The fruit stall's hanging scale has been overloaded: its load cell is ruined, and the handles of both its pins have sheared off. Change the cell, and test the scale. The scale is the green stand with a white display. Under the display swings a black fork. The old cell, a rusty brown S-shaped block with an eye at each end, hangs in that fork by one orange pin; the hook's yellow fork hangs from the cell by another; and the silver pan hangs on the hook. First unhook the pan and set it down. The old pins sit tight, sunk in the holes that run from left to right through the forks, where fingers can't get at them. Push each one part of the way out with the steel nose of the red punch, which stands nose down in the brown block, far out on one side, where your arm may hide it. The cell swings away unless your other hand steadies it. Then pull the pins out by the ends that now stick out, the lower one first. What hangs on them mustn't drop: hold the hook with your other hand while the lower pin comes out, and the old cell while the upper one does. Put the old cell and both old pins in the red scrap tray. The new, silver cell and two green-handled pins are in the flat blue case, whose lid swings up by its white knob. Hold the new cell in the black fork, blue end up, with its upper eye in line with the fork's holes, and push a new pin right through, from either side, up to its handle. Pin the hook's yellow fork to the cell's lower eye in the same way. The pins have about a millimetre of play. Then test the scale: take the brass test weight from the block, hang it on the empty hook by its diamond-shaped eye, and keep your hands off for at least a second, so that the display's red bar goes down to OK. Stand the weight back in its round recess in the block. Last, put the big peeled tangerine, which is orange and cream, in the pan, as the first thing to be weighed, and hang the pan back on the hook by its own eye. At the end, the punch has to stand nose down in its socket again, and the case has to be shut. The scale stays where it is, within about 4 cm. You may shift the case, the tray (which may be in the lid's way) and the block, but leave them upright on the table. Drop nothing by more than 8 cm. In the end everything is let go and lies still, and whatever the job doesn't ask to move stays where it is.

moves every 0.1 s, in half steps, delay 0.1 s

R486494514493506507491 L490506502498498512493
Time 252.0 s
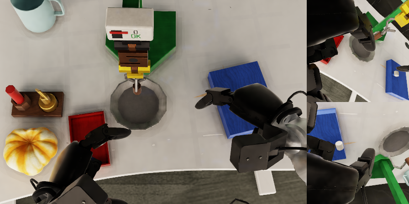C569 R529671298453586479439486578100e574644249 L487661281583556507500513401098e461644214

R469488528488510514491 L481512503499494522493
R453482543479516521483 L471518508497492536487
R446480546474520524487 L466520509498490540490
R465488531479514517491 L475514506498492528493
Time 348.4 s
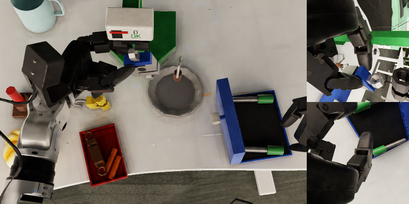C569 R564678298447583484487511599035e581639239 L489638319600501498498499400017e454636255

R515524492 L495492503
R515522492 L498496502
R513516492
R513512494
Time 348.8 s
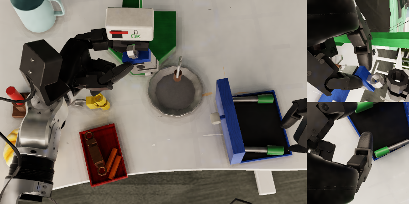C569 R565681298447583484487511599035e580639239 L489637319600501498498500400017e454636255

R511508494
R511508492
R511506492
R511506492
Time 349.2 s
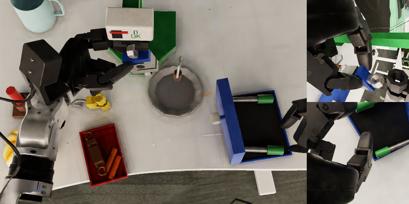C569 R565681298447583484487511599035e580639240 L489637319600501498498500400017e454636255

R509504495
R507502497
R507500497
R504500499
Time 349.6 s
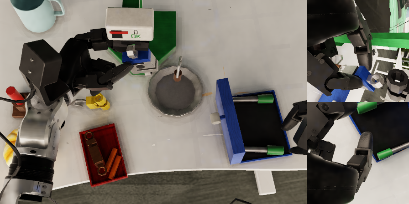C569 R566682297449584483488513598035e580639239 L489637319600501498498500400017e454636255

hold
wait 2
R494510497502508500500
R485520492502516500500
R478526486502520500495
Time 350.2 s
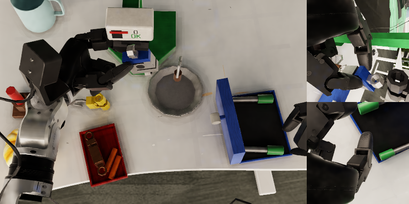C569 R566683297448584486492512599035e579640238 L489637319600501498498500400017e454636255

R476530486500520498495
R474530486500520498495
R474530486500520498500
R481520489500512500471
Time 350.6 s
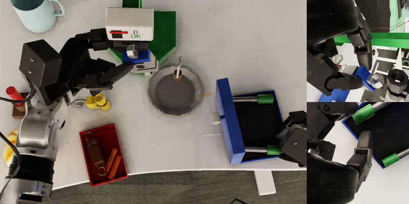C569 R562688295447585493506512599030e575642234 L489637319600501498498500400017e454636255

R489510492500504500471
R492504497500498500481
R493504495500498500488
R493504495498498500488
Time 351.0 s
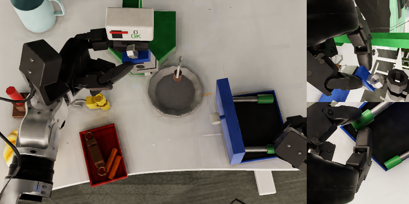C569 R562689294447585495508511599016e574643233 L489637319600501498498500400017e454636255

R493504495498498500488
R497478495
R502452498
R508418501510498503490
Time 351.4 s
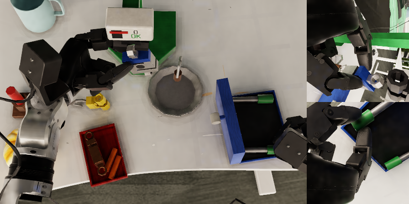C569 R561686293448585492506513599016e575642232 L489637319600501498498500400017e454636255

R515398508519500505490
R511384508533500509490
R508376511541500508490
R500372514545498509490
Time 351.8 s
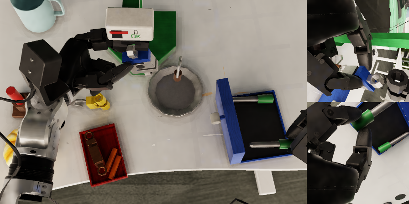C569 R564669293446584504507499600015e577639227 L489637319600501498498500400017e454636255

R491372517547496509490
R467386529545498509490
R448400539541500508490
R437424543533500507490
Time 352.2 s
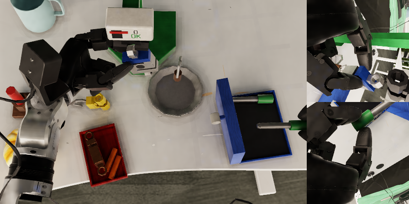C569 R559649299441577525506473596015e576639227 L489637319600501498498500400017e454636255

R435446539524500504490
R442462534518502503490
R442464534518502503490
R442464534518502501490
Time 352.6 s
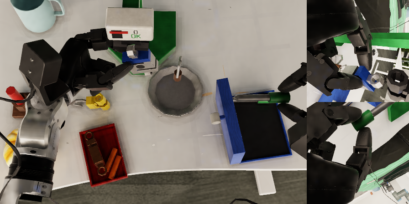C569 R548641306439571535506460592015e574644236 L489637319600501498498500400017e454636255

R443464532516502500490
R443466532516502502490
R442466534518502503490e460516563
R442466534518502503490e456514560
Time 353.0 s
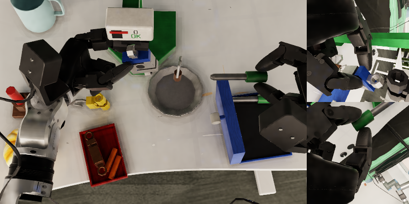C569 R538633312438566543507450586015e570646247 L489637319600501498498500400017e454636255

R444470534516502500490
R449474529514502498490
R456478526512502500490
R462480521510502500490
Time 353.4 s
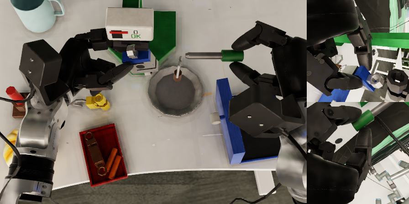C569 R528628317438561549508442581015e564647256 L489637319600501498498500400017e454636255

R476486514508500499490
R477492507
R477494503e475504506
R474492500e471504508
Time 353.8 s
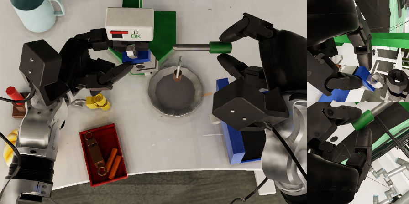C569 R524627319438560550508441580015e560647260 L489637319600501498498500400017e454636255

R478494501
R478494501
R478494501
R478494499
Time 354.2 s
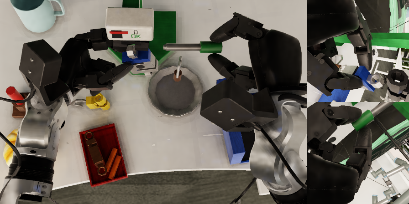C569 R521627319438560551508440580015e557648260 L489637319600501498498500400017e454636255

R482494499
R488494500
R494494501
R494494501
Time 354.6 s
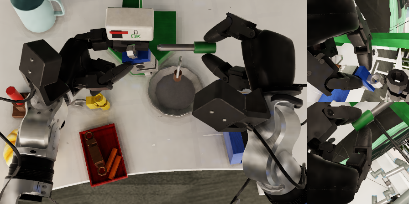C569 R520627318438560551508440580015e556648261 L489637319600501498498500400017e454636255

R494494501
R496496499
hold
hold
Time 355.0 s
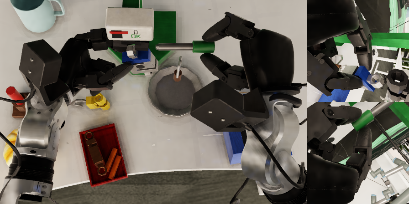C569 R519626318438560551507440579015e555647262 L489637319600501498498500400017e454636255

hold
R500494500 L498498500500500502490
R502492500 L498494500499500504490
R502490498500502500490 L498492500499500506490
R505490497 L502488500499500506490
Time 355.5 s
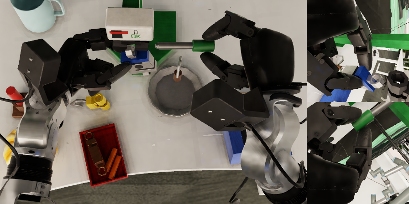C569 R519625318438559551508440579015e555647262 L488637319600503499499499400017e453635255

R505490497500502498490 L506490501500500500490
R504492499 L510494500499500492490
R504492499501502496490 L514496500500502488490
R506492499 L514496498500502486490
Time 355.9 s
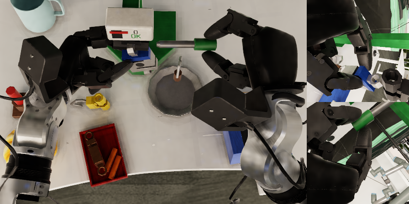C569 R520624318439560552508439579015e555646264 L489636320600501498498499400017e453635255

R504494499 L506498499501500496490
R502498498 L500496498501500504490
R502498500 L498498500500500512490
Re491504495 L498498498502500516490
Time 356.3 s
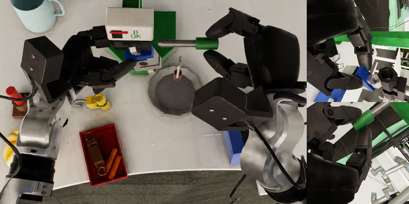C569 R520623318440560552508439579015e555646265 L489635320600501499499498400017e453635255

Re491504495 L500496498501500518490
R504500503 L500494498501500520490
R504502503 L500494500501502520490
L498494500501502522490
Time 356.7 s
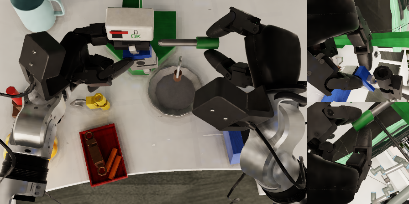C569 R520623318440560553508439579015e555646264 L489634320599511499499499400017e451633255

L496494499501500522490
L496494499500500524490
R496502499 L496494499500500524490
R494502499 L496492499500500524490
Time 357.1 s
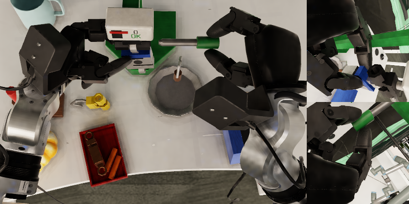C569 R520623318440560553508439579015e554647264 L488632320597524498498499400017e449630256

R492500499 L496494499501500518490
R492500499 L496494499502500512490
R492500499 L496494501501500508490
R490500500 L496492501501498508490
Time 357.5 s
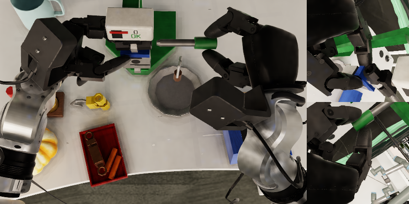C569 R519623318440561552508439579015e554647264 L488631319595532498498499400017e447628257

R492498501 L496496501501498506490
R496498499
hold
hold
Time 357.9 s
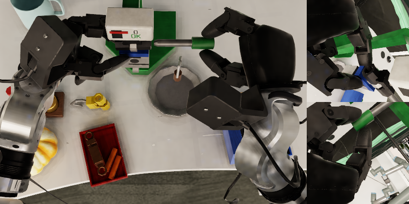C569 R518623318440561552507439579015e553646265 L487631319594534498499498400017e447627257

hold
R498498498500504500490 L498496502
R496498497501506496490 L498496502
R496498497501508494490 L498494502
R496502499499508494490 L496492501
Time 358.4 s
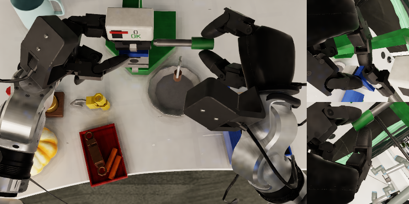C569 R518622318443561554509439578015e552646265 L487630320594534498499499400017e447627257

R492502499499506496490 L496496501
R488502500
R488502500
R488502502
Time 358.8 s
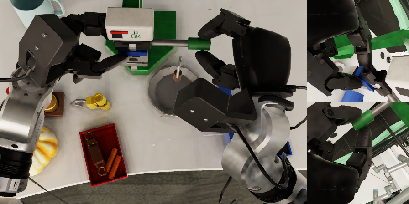C569 R517623318445562556510439578015e550646266 L487630320594534498498500400017e447627257

R486502502
R486502502
R486500502
R486500502
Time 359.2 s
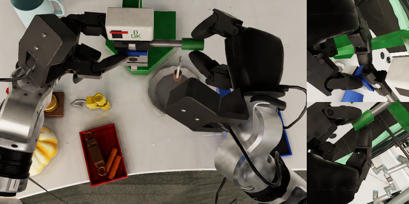C569 R514623318445563555509439579015e548646267 L487630320594534499499499400017e447627257

R488500500
R494500501
hold
hold
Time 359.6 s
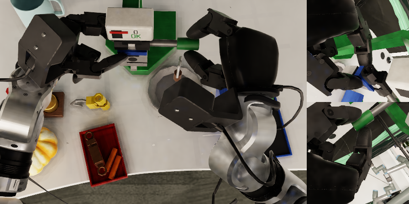C569 R513623318445563555510439579015e547646267 L487630320594534499499499400017e447627257

hold
L502500500
R498500500
L502500498
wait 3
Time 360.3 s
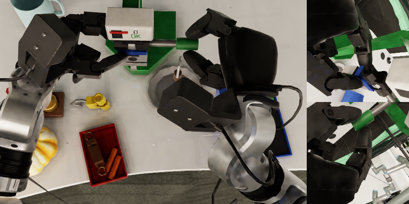C569 R513623318445563555509439579015e547645267 L487630320594535499499499400017e447627257

hold
hold
R494500499498500500490
R488500500496500501490
R484500500
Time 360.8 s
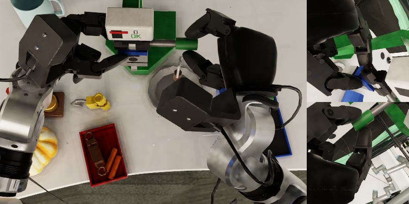C569 R512623318445563555510440579015e546645267 L487630320594535499499500400017e447627257

R486502502494500499490
R486500502494500499490
R484502502494500499490
R484502500494500499490
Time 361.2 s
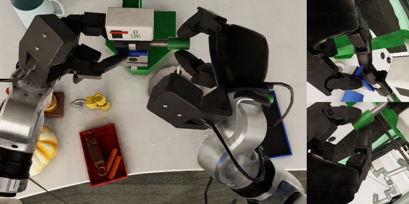C569 R509623318445565553509442581015e543644269 L487630320594535499499499400017e447627257

R484502500494500499490
R484500502
R484502502
R484500500
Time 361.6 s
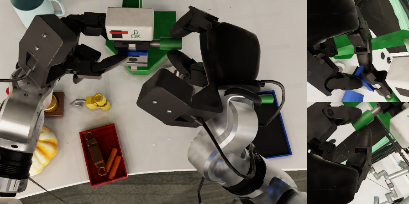C569 R506623318445566551509444582015e540643269 L487630320594535499499499400017e447627257

R484500500
R482500499
R482500501
R482500501
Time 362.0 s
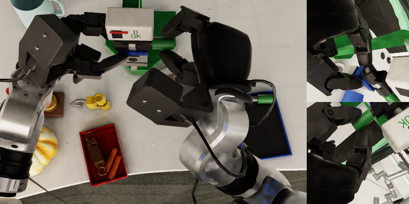C569 R503623318445566551510444583015e538643269 L487630320594535499499499400017e447627257

R488500500e490498498 Le500500500
R484500496
R487498494
R500500500500500500490
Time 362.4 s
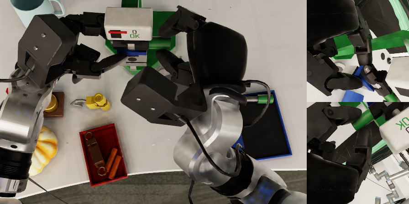C569 R503623318446566552512445583015e537642269 L486630320594535499500499400017e447627257

R500500500 L504502499
L504500499
hold
R496500499500500500514 L502500500
R492500499 L500500500
R496500497500500500513 L500498500500500500531
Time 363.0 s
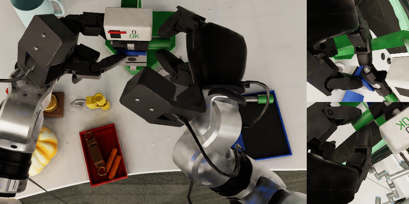C569 R502623318446566552512444582017e537643269 L487630320594535499499499400017e447627257

R502502498500498500508 L498498502500500502531
R533504497498498500507 L498498502500500502526
R561508497498498500506 L496500501500498502517
R575518499492498499505 L475496502500496502512
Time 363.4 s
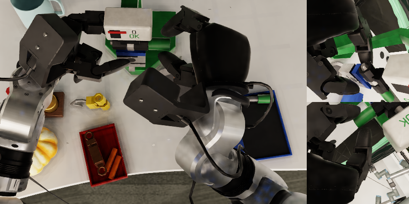C569 R508623318447566553512444582021e540643268 L487629319594535498498500400034e446626257

R573524499490496500505 L457492504499496504509
R565526500488494502505 L449488504500498502507
R564532502486494502500 L451496505500498510506
R564536506484494502500 L455506503501498518505
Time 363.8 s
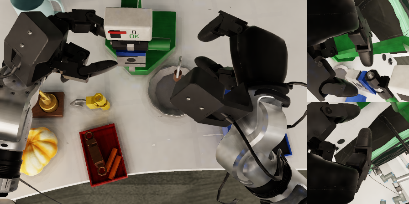C569 R520628318447570548511450586021e552646265 L481628320593536498498499400038e445625256

R568542506484496502500e548510463 L455514503500496526505
R544526505490496502500e527508472 L469514503499498518505
R544526505490496502500 L479518503501498520505
R554532506488496500500 L484524502500498524505
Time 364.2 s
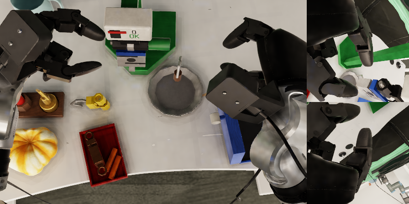C569 R529634319446573541510457590021e559647260 L476630320588547498498499400038e443622256

R568548506482498499500 L484530502501498531505
R548530505488498500500 L486520502501498520505
R542534504488498500505 L488520502503498521505
R546548503486496500505 L488524502502496525505
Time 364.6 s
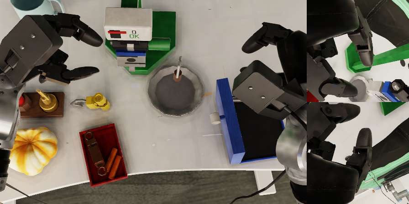C569 R538641320447577535508464593021e564647256 L475635320582557498498499400038e443622256

R556564503482496499505 L486530502501496531505
R538540502488498500505 L488520502501498522505
R536540503490498500506 L486520502501498522500
R540552502486498500506 L485524504502496525500
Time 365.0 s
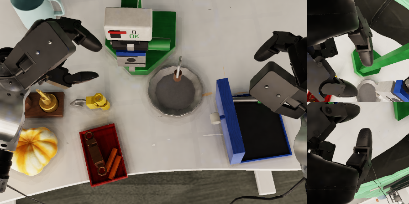C569 R545650321447580527507472596022e567647253 L474639319573568498498500400038e442621256

R550568502482498499506 L483530504501496531500
R536544500488498500505 L488520502501496522500
R535546499490498500505 L486522502500496524500
R538552500490498500505 L483526504502496527500
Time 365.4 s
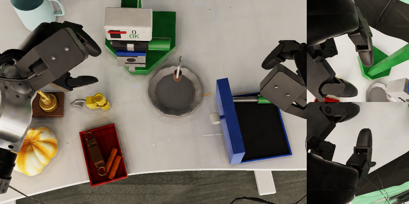C569 R551660321448583519505480598024e569646251 L473643319564577499498500400038e442621256

R545564499486500500505 L481530503501496531500
R545566499490500502500 L479534503503496535500
R541570496493500503500 L479538503502496539500
R533552497 L481530503501496533500
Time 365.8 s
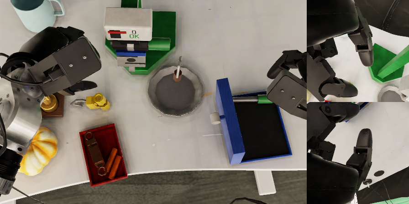C569 R558672321448585513504488599024e571645251 L471649319549587499498500400039e443621256

R531552497 L481532503501496535500
R533556499 L483538504502498539500
R525540498 L481546503503498545500
R515518496 L479548503503496547500
